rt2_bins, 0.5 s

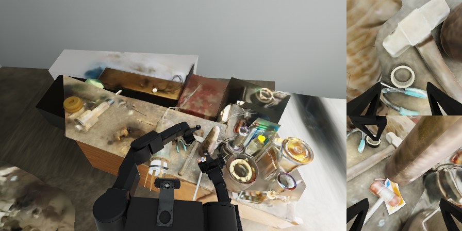R 369 -232 144, 77 0 -63, 30 -88 37, 100. L 549 -105 62, 10 -21 -97, -87 -50 2, 64. Camera -111 -26 1152, 62 3 -78, 7 -100 1

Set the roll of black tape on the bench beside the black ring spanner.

0 128 128 128 128 128 128 2 128 127 128 127 128 128 90
